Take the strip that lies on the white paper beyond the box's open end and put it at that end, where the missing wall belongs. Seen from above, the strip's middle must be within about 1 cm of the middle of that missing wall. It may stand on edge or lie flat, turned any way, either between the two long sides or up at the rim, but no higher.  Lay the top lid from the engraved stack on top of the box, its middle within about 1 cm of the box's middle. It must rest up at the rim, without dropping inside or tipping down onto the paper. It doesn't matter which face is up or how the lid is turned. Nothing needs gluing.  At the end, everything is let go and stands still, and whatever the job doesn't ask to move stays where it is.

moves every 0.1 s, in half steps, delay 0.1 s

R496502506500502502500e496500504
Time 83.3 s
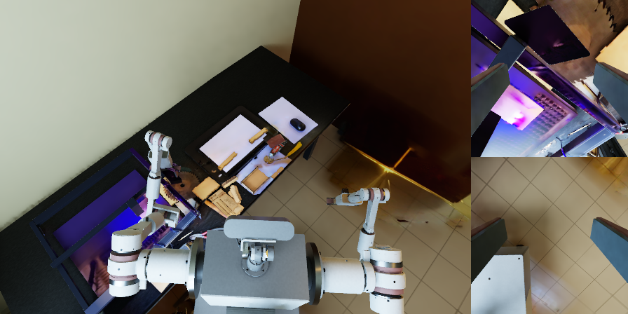C559 R617823383504596528600498493078e627811307 L415805412501600500600499496079e408793360

R483504525498508506500e485500521 L494502496
R466510542497514512500e472498540 L494504496
R449512561495518516500e459496554 L496502498
R434514574493524518500e448490569 L496502498
R417514587491526521500e438484579 L496502498
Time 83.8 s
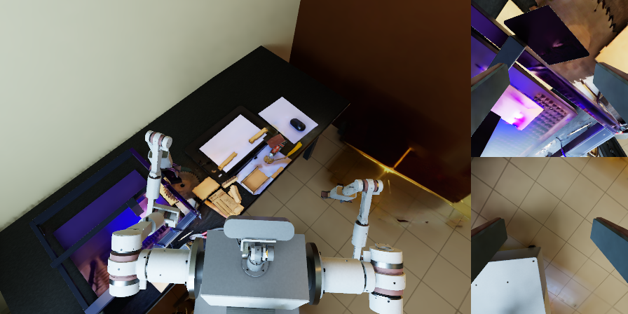C559 R609827392499597523598506479078e621810314 L415805412501600500600499496079e408793360

R403512589487526519500e430476586
R391508590485528517500e427466590
R381502589485526513500e423458590
R376498581484524509500e420452586
R376492571486524503500e420446578
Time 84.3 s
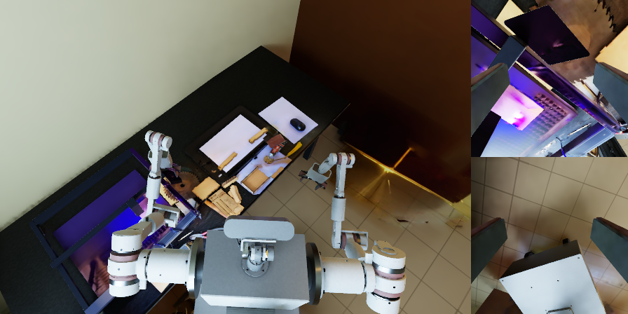C559 R580831417490599509585513449078e601801338 L415805412501600500600499496079e408793360

R381486558488522499500e424442572
R388482548490518495500e429440564
R402482539492516492500e435440556
R414480531494512492500e442444545
R433482522496510492500e452452535
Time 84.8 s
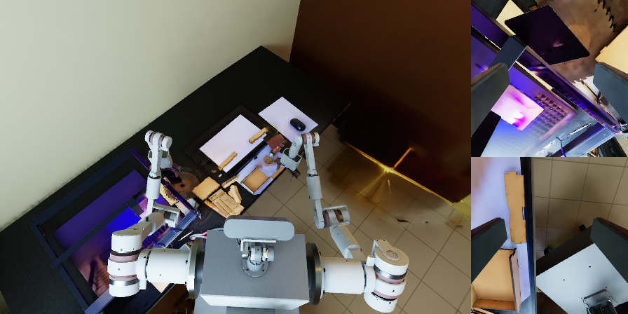C559 R554830428497600500574502432078e585788353 L415805412501600500600499496079e408793360

R451484517498508492500e463464524
R470488510e479478513
R486490505e492492504
R492492502
R494494502
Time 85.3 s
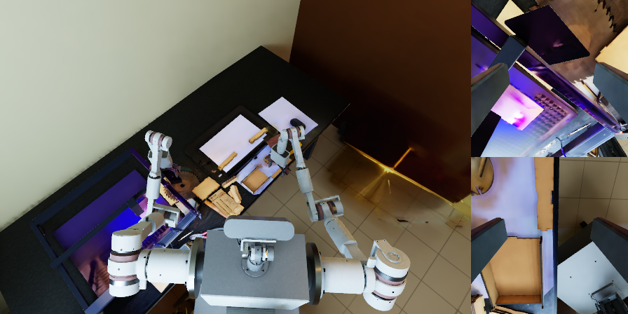C559 R548828430501600499571498430078e579782357 L415805412501600500600499496079e408793360

R494494504
R494494504
R496496502
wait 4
R498504500500500500493
R498506500500500500493
R498510500500502500481
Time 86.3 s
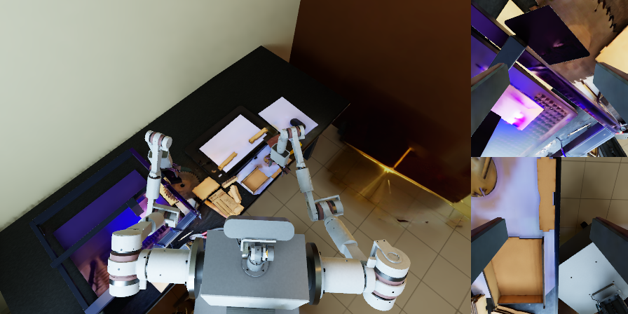C559 R547828431501600499571499430075e578781357 L415805412501600500600499496079e408793360

R498514500500502500485
R498516498500500500476
R498514498500500500484
R498510500500500500491e514502503
R498510500500500500488e514502505
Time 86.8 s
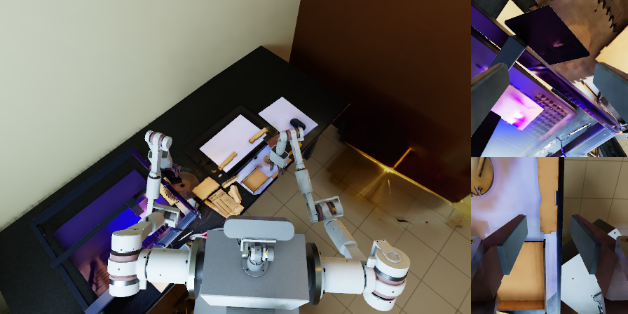C559 R546831430500600499571499429044e578782356 L415805412501600500600499496079e408793360

R502512500500500498489
R500510500500500500492
R498508500
R500508500
R500508500
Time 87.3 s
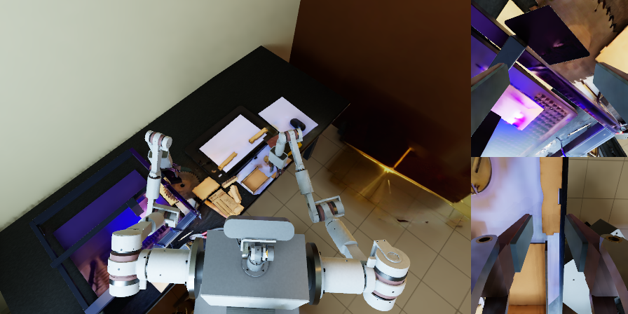C559 R546834431500600500571499429033e580783356 L415805412501600500600499496079e408793360

R500508500
R502508498
R500506500e512500505
R500504500e514498505
R504504502
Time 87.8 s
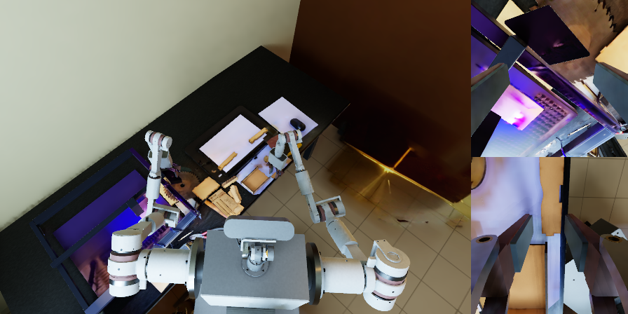C559 R546835430500600499571499430033e581784356 L415805412501600500600499496079e408793360

R502506500
R500506500
R500504500
hold
R500504500
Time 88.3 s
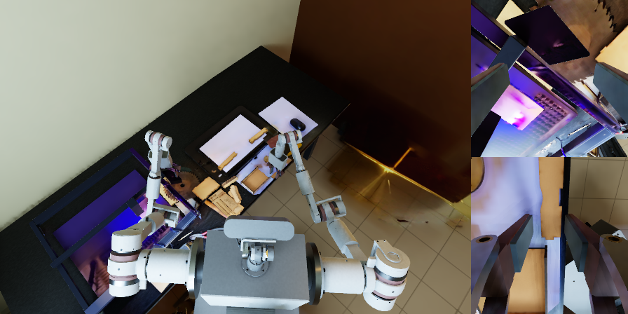C559 R546836431500600500571499430033e582784356 L415805412501600500600499496079e408793360

R500504500
R500504498
R500506500
R500506500
R500502500500500500477e510498505
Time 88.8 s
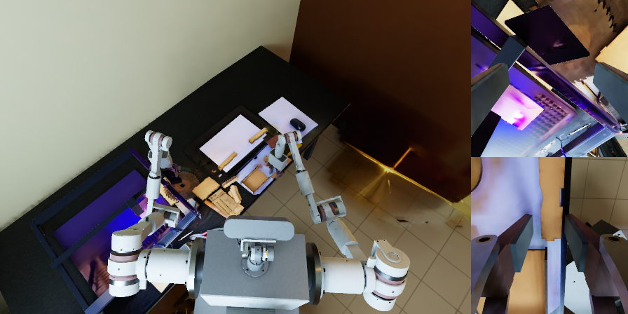C559 R546837431500600500571499430033e582784356 L415805412501600500600499496079e408793360

R500500500500500500477e510498505
R502500500500500498486
R502502498500500498491
R502500500500500500491
R500500500500500500491
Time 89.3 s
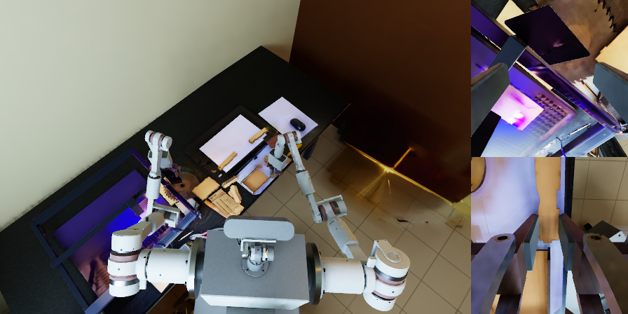C559 R545837431500600500571500430019e583784357 L415805412501600500600499496079e408793360

hold
hold
hold
hold
hold
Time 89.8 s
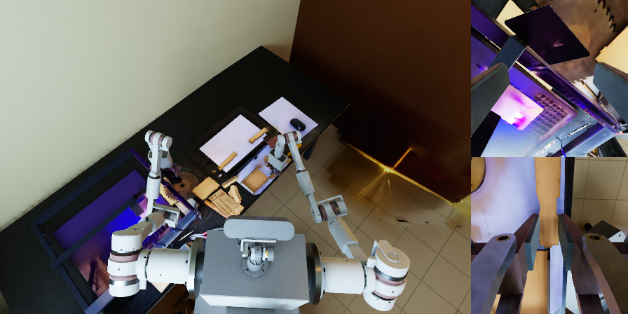C559 R545837431500600500571500430019e583784357 L415805412501600500600499496079e408793360

hold
hold
hold
hold
hold
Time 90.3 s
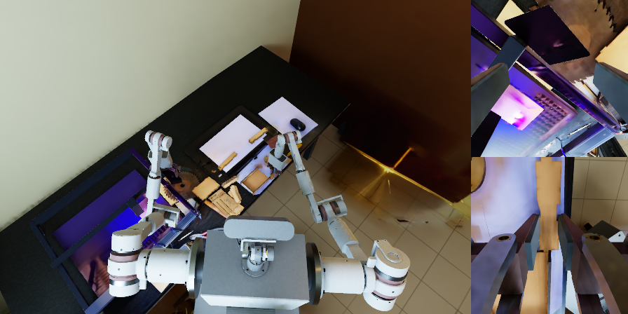C559 R546837431501600500571500430020e583784357 L415805412501600500600499496079e408793360

R500500500500500500491
R500500500500500500491
R500488500500500500491
R500476500
R500472502
R500482502
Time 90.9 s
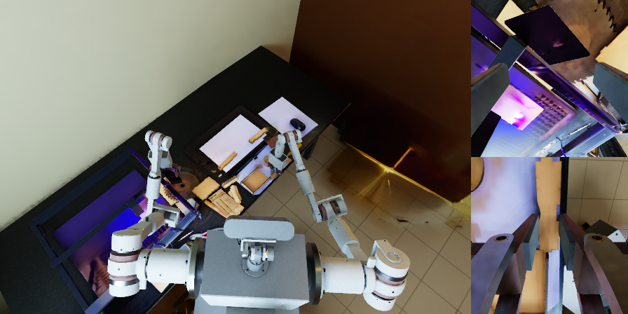C559 R546835430501600499571499430020e583783357 L415805412501600500600499496079e408793360

R492484500
R486480499
R484476501
R482476501
R484478499
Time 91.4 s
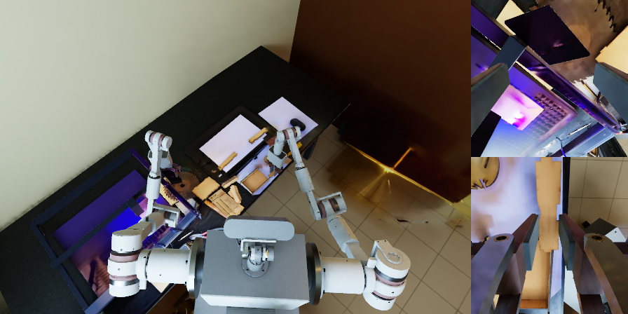C559 R544830430501600500571499429020e581781359 L415805412501600500600499496079e408793360

R480488499500502500490
R476498499
R472500498
R472500498
R474498497500502500490
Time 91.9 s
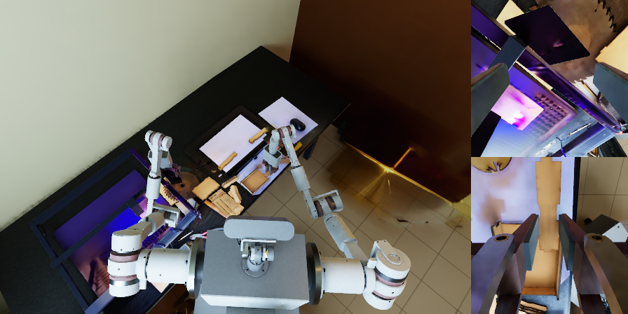C559 R538828430501600499570499429020e578779360 L415805412501600500600499496079e408793360

R476498497e496492504
R486498499e502494506
R490502501
R486506499
R486506499
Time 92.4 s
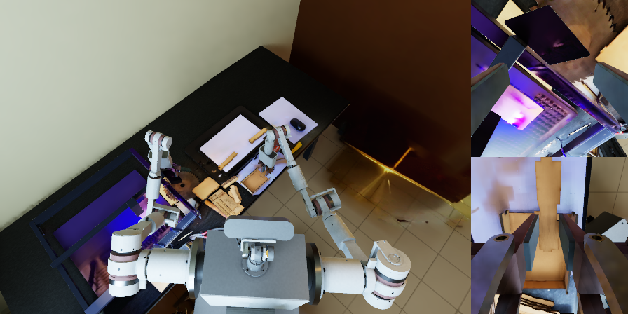C559 R533828429501600499569499428020e576777360 L415805412501600500600499496079e408793360

R486506499
R486504499
R488504499
R490504499
R492502498
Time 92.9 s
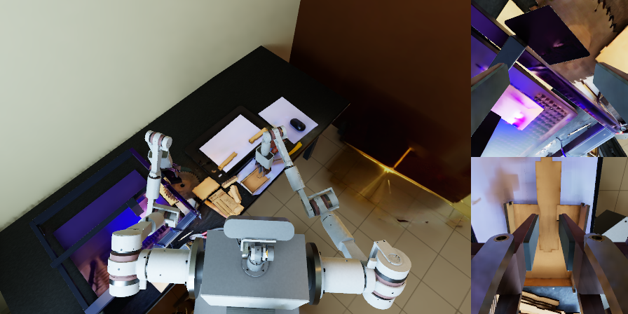C559 R529830429501600499570499428020e573777360 L415805412501600500600499496079e408793360

R492502498500502500490
R492502500
R494502500e508496506
R496504500e510498505
R500504500
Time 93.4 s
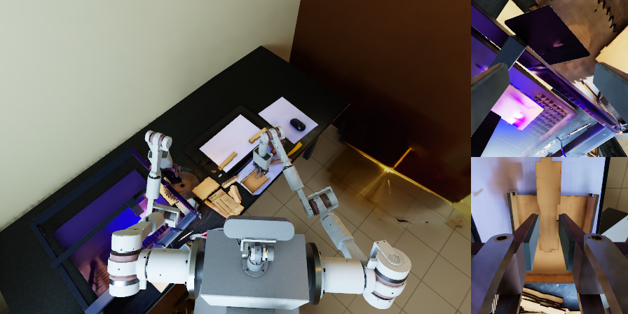C559 R527830429501600499569499428020e573776360 L415805412501600500600499496079e408793360

R500504500
R500504500
R500504500
R500504500
R500506500
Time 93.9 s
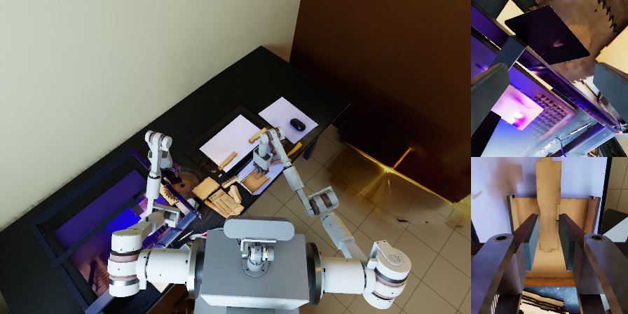C559 R527831429501600500569499428020e573776360 L415805412501600500600499496079e408793360

R500506500
R500504500
R500504500
R500504500
R500504500
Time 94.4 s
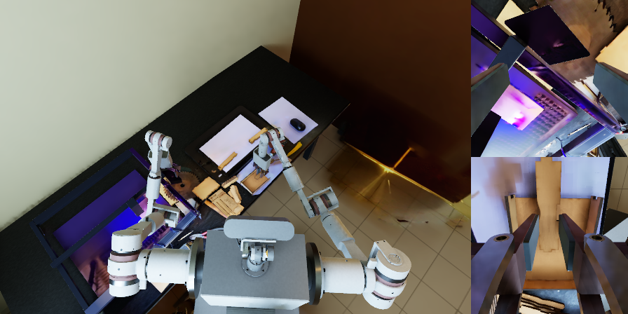C559 R527832429501600500569499428020e573777360 L415805412501600500600499496079e408793360

R500504500
hold
Re510498505
Re510498505
hold
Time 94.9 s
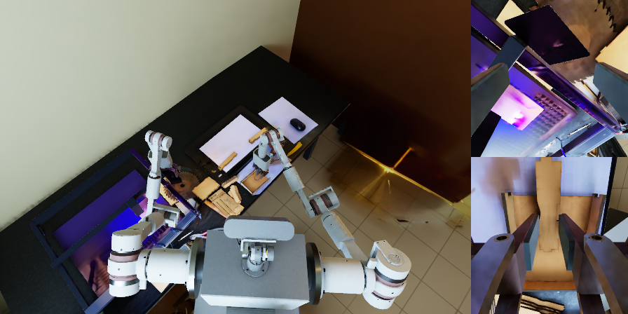C559 R527834428501600499569499428020e574777360 L415805412501600500600499496079e408793360

hold
hold
hold
hold
hold
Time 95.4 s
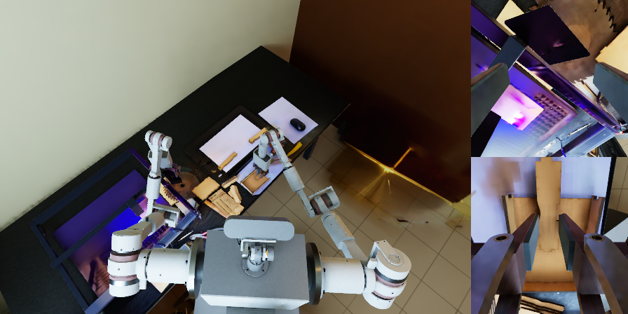C559 R527833429501600499569499428020e575777360 L415805412501600500600499496079e408793360

R508502504
R516506507
R514508507
R510510503
R506508502
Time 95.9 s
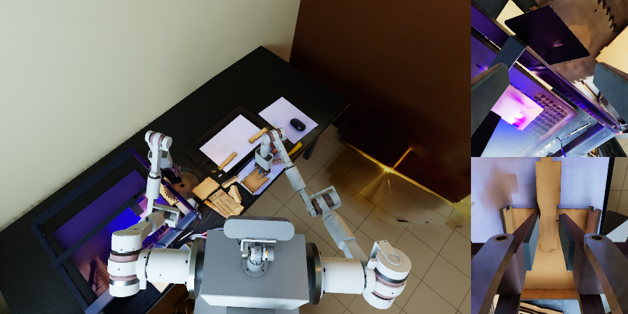C559 R529834430501600500569499427020e576777361 L415805412501600500600499496079e408793360

R502504500
R500502500500500500514
R500502500500500500513
R500500498500500500509
hold
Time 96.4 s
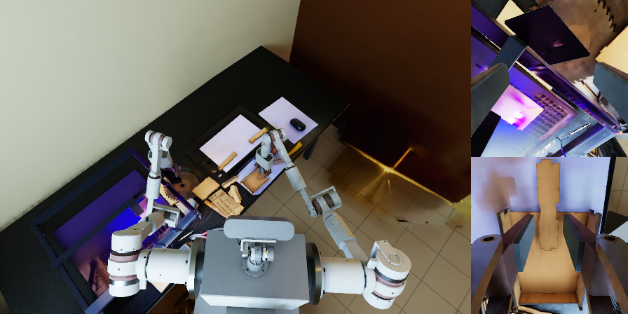C559 R530835430501600499569499427031e577777360 L415805412501600500600499496079e408793360

hold
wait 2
R500488500
R500476500
R500472502
R498472502
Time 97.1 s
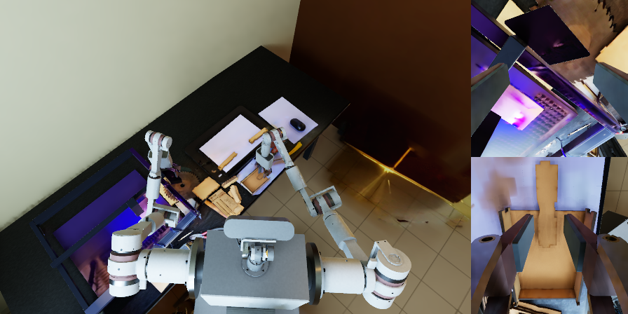C559 R530833430501600499569499428031e577777361 L415805412501600500600499496079e408793360

R498472500
R498472498
R498472498
R498472500
R498472500
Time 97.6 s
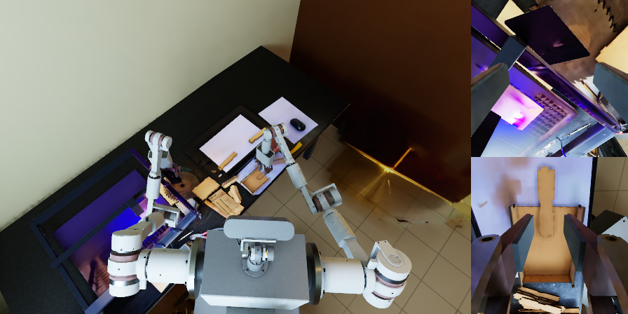C559 R530826430501600499569499427031e576774363 L415805412501600500600499496079e408793360

R498472500
R498478500
R498490500
hold
hold
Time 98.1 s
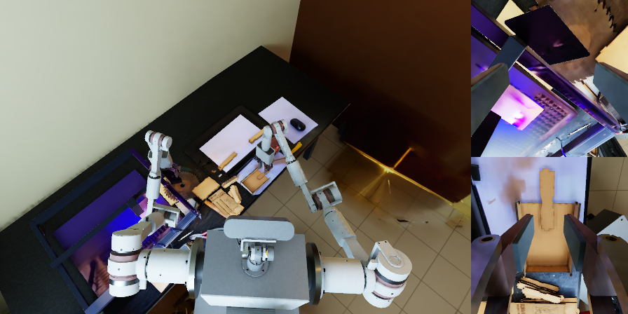C559 R530821430501600500569499427031e576773364 L415805412501600500600499496079e408793360

hold
R500502504502502502500e504504498
R501504514510506501500e512514493
R499506524520512501500e521528487
R496506530530514504500e531540480
R490506529536516508500e541550472
